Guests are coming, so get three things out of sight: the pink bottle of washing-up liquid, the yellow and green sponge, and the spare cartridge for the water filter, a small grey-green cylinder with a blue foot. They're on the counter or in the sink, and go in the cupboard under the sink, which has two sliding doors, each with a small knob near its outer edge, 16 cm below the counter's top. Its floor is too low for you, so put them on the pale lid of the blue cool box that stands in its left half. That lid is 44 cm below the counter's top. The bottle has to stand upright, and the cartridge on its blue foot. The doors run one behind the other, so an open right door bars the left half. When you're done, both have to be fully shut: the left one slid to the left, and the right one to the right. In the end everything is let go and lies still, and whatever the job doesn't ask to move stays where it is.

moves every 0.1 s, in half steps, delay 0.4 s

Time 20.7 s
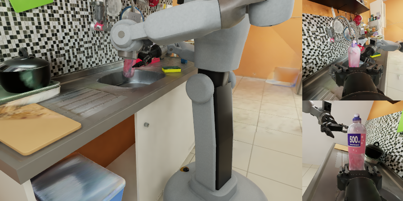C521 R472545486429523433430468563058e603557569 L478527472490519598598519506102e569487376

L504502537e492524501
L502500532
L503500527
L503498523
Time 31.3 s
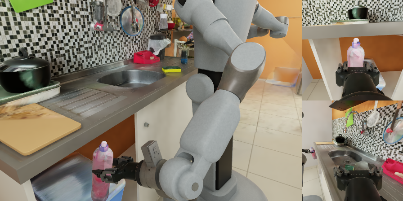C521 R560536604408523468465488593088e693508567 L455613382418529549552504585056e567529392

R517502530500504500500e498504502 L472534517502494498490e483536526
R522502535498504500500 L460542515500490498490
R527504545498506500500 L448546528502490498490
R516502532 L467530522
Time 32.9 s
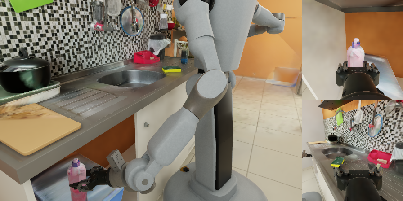C521 R576540631406524476473494596088e690501575 L424640398412537530533500595056e549548404

R524522557496506496500 L450520528499496494490
R521518543498504496500 L461510524
R510512537498504498500 L474514515500498500490
R504512537498504500500 L485526506
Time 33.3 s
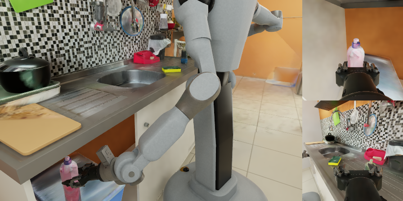C521 R580542639405524478477496597088e688499580 L415645402413543525527500596056e545550407

R502514536498506500500 L482524512498500498490
R501508526 L487512507
R498506518 L492510503
R494508515e489508511 L496512504
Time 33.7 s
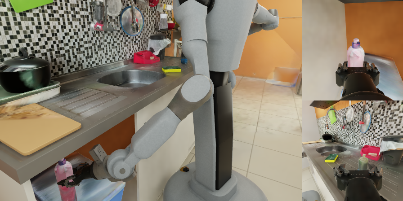C521 R583547647405526481480499598088e685498584 L409648405413544523526500597056e539552409

R494506515498502500500e491504511 L493510505
R496504514 L496508504
R496502514 L496504504
R495504509 L496504504
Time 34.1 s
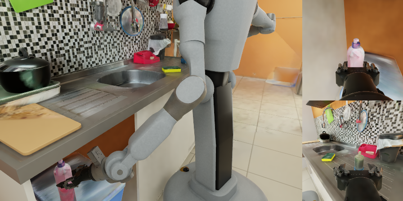C521 R582549652405525482481499598088e683503585 L407651406414545523526500597056e536553410

R497504510500502500500 L494504503
R497504510e497496506 L493504505
R497504508 L496502504
R499500506 L496500504
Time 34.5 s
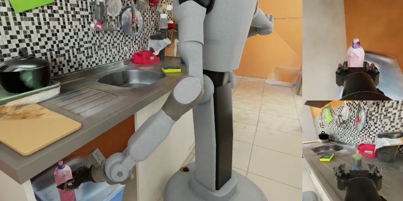C521 R582550654405526483482500598088e681505587 L407653406414545523526500597056e534554411

R500498504 L498500504
L498500504
L500500504
L500500504
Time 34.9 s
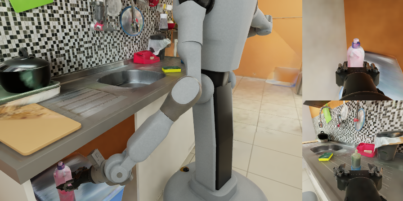C521 R581551655405526484483500599088e680505587 L406654406414545523526500597056e533554412

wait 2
R480504496 L500500502500500500514
R461508491498502500500
R443512485 L500500502500500500512
R438514483
R441510485 L500500500500500500511
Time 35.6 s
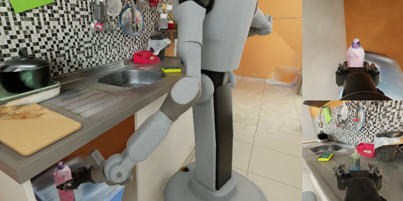C521 R580551656405527484484499599088e680506588 L406654406414545523526501597057e533554412

R447508486 L500500500500500500511
R459506491 L500500500500500500508
R469504490
R482500496500498500460
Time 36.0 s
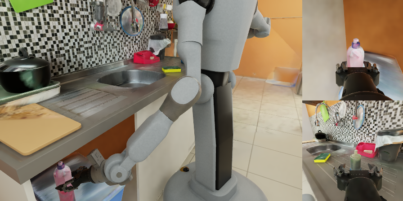C521 R569554653405527485484500599088e677509588 L406654407414545523526501597071e533554412

R492500497500498500460
R498498498500500500460
R500500498500500500460
R500500498500500500460
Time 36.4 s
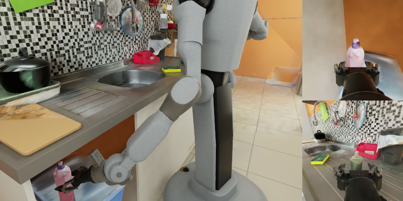C521 R563556652405527484484500599079e675512588 L406654407414545523526501597079e533554412

R500500498500500500460
R500500498500500500460
R500490498 L513494495
R500480500 L525486493
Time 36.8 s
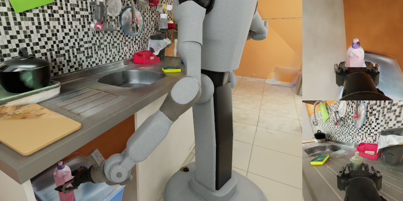C521 R563556652405526484484500599049e675513589 L406654407414545523526501597079e533554412

R500464502 L542478483
R500458504 L544472483
R500466502 L532476486
R498472502 L523478491
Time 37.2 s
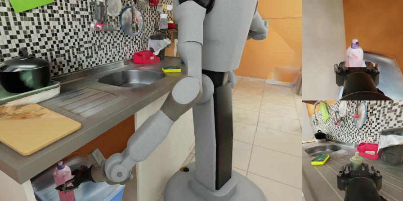C521 R563554652405527484483501599049e676511589 L409653407414545523526500596079e536553411

R498474500 L523480491
R498474502 L525486489
R500478502 L519488490
R500482502 L513488493
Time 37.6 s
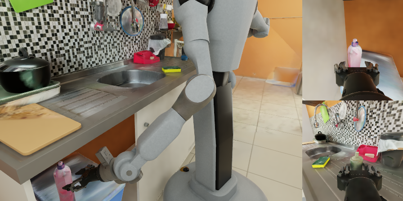C521 R563548652405527484483501599049e677508589 L416649405414545524527500596079e545551408

R500484502 L511490493e512486483
R498488502 L511492491e508484481
R498488502 L511494495
R498488502 L508492497
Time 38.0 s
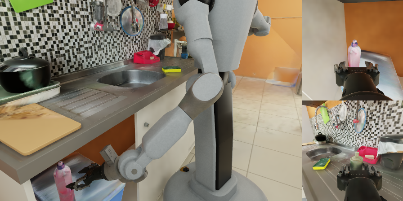C521 R563545652405527484483501599049e678506589 L420647404414545524527500596079e549549407

R500486502 L509492495
R500488502 L509494493
R500492502 L505496495
R498494502 L500498496e499492490
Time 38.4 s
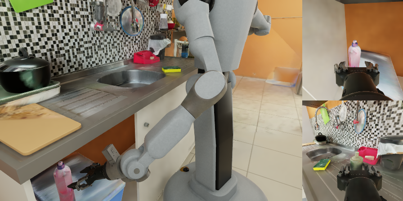C521 R563543652405527484483501599049e679505589 L422645403414545523526500596079e551548405

R498494502 L500498496e497492490
R498494502 L502500496
R498496502 L502500496
R500496502
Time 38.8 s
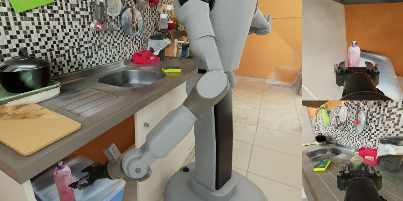C521 R563542652405527484483501599049e679505589 L423645403414545523526500597079e552547404

hold
hold
hold
hold
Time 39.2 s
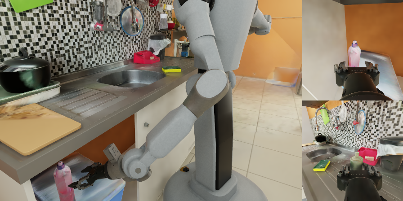C521 R563542652405527484484501599049e679505589 L423645402414545523526501596079e552546403

R487500474502496502490 L522486499500504500500
R476498447502492502490 L543474497498510500500
R470500428502488502490 L555468494496514500505
R470500426504488502490 L549462498498514502505
R472500430504490502490 L544464499498514502500e526456465
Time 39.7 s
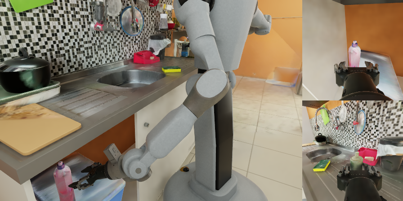C521 R562541651405526484483500599049e679504589 L424644402414545524527500596079e554545402

R472500430502490500490 L544464499498514500500e525450463
R470500428502490500490e507502491 L548464502496516500500
R468498426504488502490e505508491 L548460504498516502500
R480498451502492502490 L532476504500508500500
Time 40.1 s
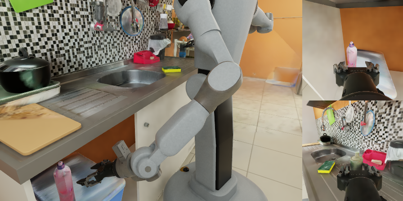C521 R556541637406525478477497597049e681502587 L435638401416545531536502593083e561538397

R479500453502492502490 L528472499498508500505e511460475
R474502443502492502490 L538462504498514502505e512448467
R468500426502490502490 L551458498496516500500
R482502448502492502490 L532476504498510500500
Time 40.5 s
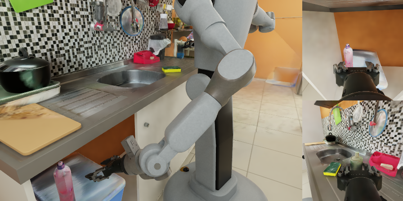C521 R551541625407524472470495595049e683501586 L444631400420546538544504590083e566529391

R482502450502492502490 L527470507500510502500
R477504441502492502490 L536460506500514502500
R469500424502488502490 L547456497498516500500e515446478
R480500449502492500490e497526492 L526470499498510500500e504462482
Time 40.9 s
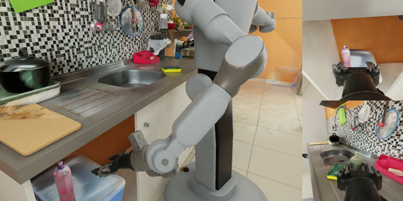C521 R546540615408524468466493594049e683501586 L452625400423547543552506585088e569520387

R480496451502494502490e497530492 L526470505498512502500
R474496443502492504490 L533458510500514502500
R470498426502488504490 L542452503498516502500
R480498451502492502490 L526468503498510502500
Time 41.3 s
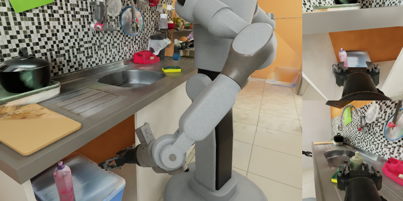C521 R542541604410524463460491591049e683504585 L459618399427547549559507580088e572513384

R480496451502494502490 L522466505498510502500
R472500442502492502490 L529454509498514502500
R469498424502488502490 L536446504498516502500
R480496451502492502490 L521466507500510502500
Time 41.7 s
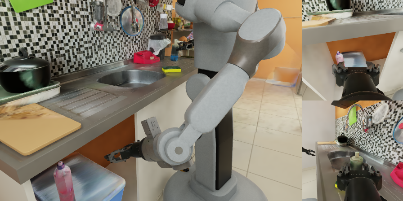C521 R537540593412523459456489589049e681509584 L465610400431547556566509574088e574505382

R480494451502492504490e487532494 L519464506500512502500
R474500443502492502490e481542492 L525452513500516502500
R468496426502490504490 L529444507496518502500
R480494451502494502490 L517464508498510502500e517486506
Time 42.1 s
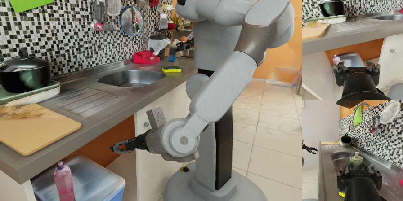C521 R532540583414523455451487586049e679514584 L471602401436547561572510568088e576497381

R480496451500492502490 L515462510500510504500e521492510
R475498441502490502490 L518452518500516504500
R468496426502488504490 L518438518498518504500
R480494451502494504490 L511460511500512502500e517494508
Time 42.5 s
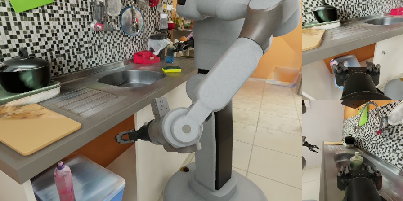C521 R528540572416523451447485583049e675520583 L476593403442547566579512560088e577491380

R480494451502494502490 L508462517500512504500e521506512
R475500441502490502490e467544492 L509454523499516506500
R469494424502488504490e457554489 L511442527497520506500
R480494451500492502490 L506462519498512504500e515500510
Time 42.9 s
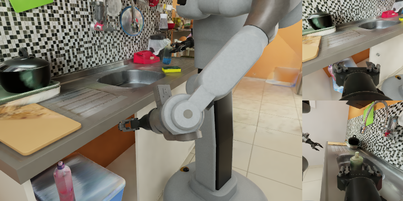C521 R523539562418522447443483580049e671527583 L480584405449547572585514552088e580487381

R482492450502492502490 L503466527498514504500e517512512
R475498441504492502490 L502460538499516506500
R471494424502490504490 L499450546497520508500
R480494451500492502490 L502470530498514504500
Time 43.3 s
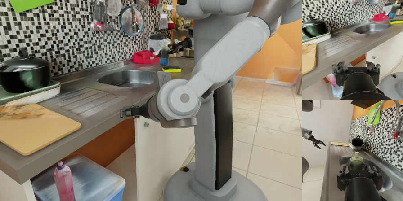C521 R518539551421522442439481577049e665534582 L482575409455547576589517542088e582485382

R480496451502492502490 L498474536497514506500e502508502
R475498441504490502490 L494472548497516506500e502512502
R471494424502488504490e445544486 L489466559499520508500
R482494450500492504490e463532486 L493478539499514506500
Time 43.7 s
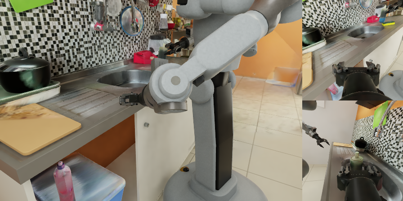C521 R514539540424523439435479573049e658539581 L482568416462546580592521532088e584485383

R482494450500492502490 L495482540497512506500
R475500441502492502490 L494480550495516505500
R470494426502488504490 L491474563495520505500
R481498452502492502490 L493482541498514504500e492514497
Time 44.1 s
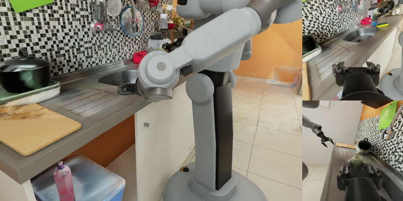C521 R509539530427522435431476569049e649545580 L481563425468546583594525522088e583485383

R481498454502492500490 L497482540498512504500e494516497
R475500441502492500490 L494478550497516506500
R470496426502490502490e436530478 L495470562495520505500
R481498452502492502490e458522481 L497482540498514504500
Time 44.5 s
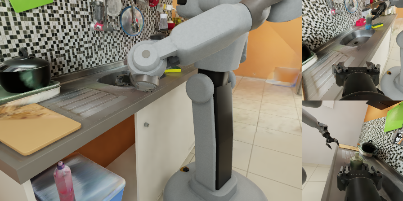C521 R504538519431522432428474564049e640549579 L480559434476547585595528511088e580484381

R481498452502492502490 L502480538496514504500
R472502442504492502490 L501472546496516504500
R470498426502488502490 L501464559496522504500e467502486
R481498454500492502490 L502478536498514502500e479510491
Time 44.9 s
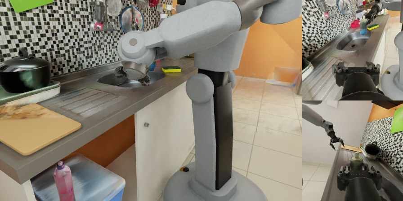C521 R500538508434523428425472560049e631553577 L479555443483549586595531501088e576485379

R479500453502494502490 L502478538498512502500
R473502440504492502490 L505474547496516502500
R474496431502488502490 L506468555496520504500
R481500454502492500490 L504478537496514502500
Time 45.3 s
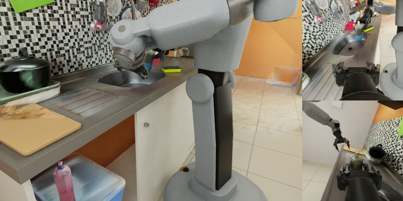C521 R495537498438523425422470555049e621556574 L479550452492551586594533489088e571484377

R484502462 L504488531498508502500
R484502462502494500490 L505496529498506502500e484512496
R486500462502494502490e463492508 L505498529498508500500
R487500472e470488515 L503496527498506500500
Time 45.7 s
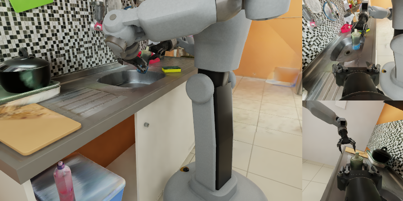C521 R490537488441524423420468551049e612556572 L479545460500553585592534479088e565484375

R493502475502496500490 L502496520498504502500
R492502479 L502496516
R494502483500496500490 L501498512500504500500
R496502485e484488514 L501498510
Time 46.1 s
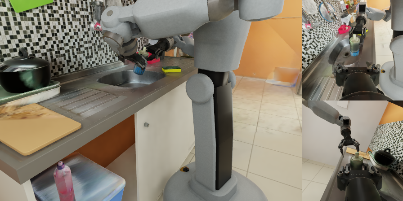C521 R488537482443525422419467549049e606556572 L480545465504554584591533475088e562484373

R496502485e484486520 L501498510e494514499
R495504487502498500490 L501498510500502502500e498514500
R497504490 L501498510
R497500490502498502490 L501498508
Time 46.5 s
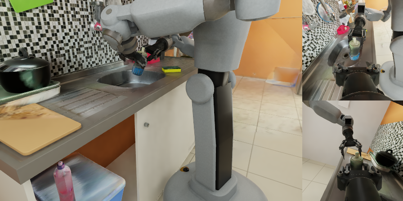C521 R486537478444524420418468547049e602555573 L480544468506555583590533472088e560485373

R497500492e489490511 L499498506
R498500496e493492511
R500504498
R500504498
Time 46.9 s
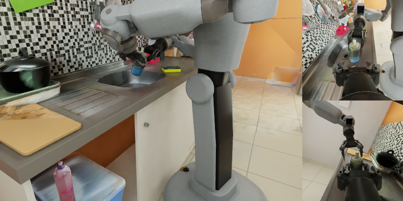C521 R486537477445525420418467546049e600553575 L481544469506555583590534471088e559486373

R500504498
hold
hold
hold
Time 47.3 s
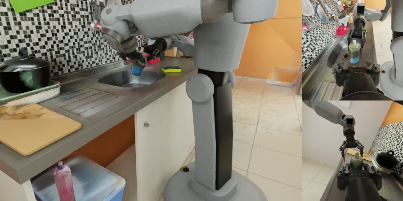C521 R485537477445525420418466546049e600552576 L481544469506555583590534471088e559486373

hold
L500510516
L502520534500502500500
L507526547
L507526543
L508520535
L507516529e486522500
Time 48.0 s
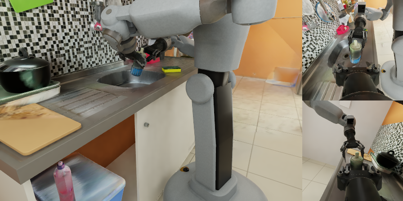C521 R485537476445525420418466546049e600552576 L480546473506555583589534471088e557487372

L505514525e486522500
L504512521
L504510515
L503508510
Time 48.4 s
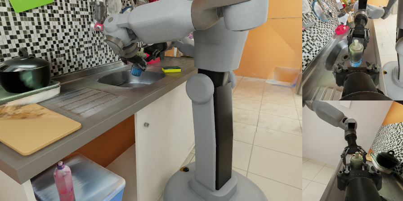C521 R485537476445525420418466546049e600552576 L481550480506555583589534471088e553490372

L503506510
L503506510
L503508510
L503508510
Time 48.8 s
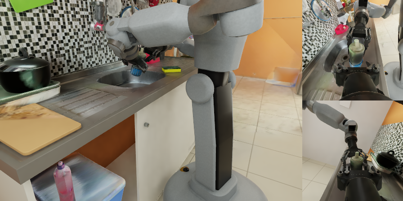C521 R485537476445525420418466546049e600552576 L481552483506555583589534471088e551493372

L503504508
L504502504500502500460
L502502500500502500460
L502500500500500500460
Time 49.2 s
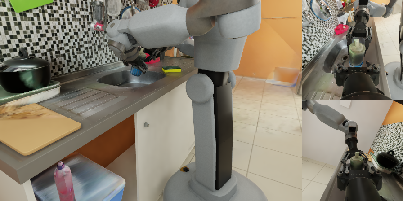C521 R485537476445525420418466546049e600552576 L481554485506555583589534471088e550493372

L500500500500500500460
L498498500500500500460
L498498500500500500460
L498500500500500500460
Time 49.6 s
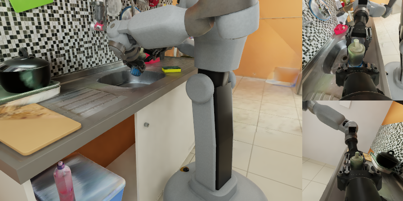C521 R485538477445525420418466546049e599552576 L482554486507555583589534470056e550494372

hold
hold
hold
hold
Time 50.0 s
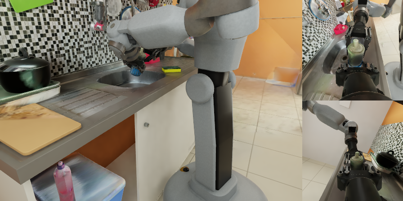C521 R485537477445525420418466546049e599552576 L482554486507555583589534469056e549494372

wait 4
R502500498500498498532
R502500498500498498532
R502500498500500500528
R496500504500502500510
hold
R498502504
R498502504
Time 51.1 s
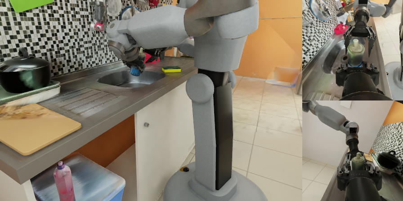C521 R486537476446525420417466545078e599552576 L481554486507555583589534470056e549494372

hold
R515494526
R530486550
R539486563500506500500
R541490561498508498500
R544496555496510496500
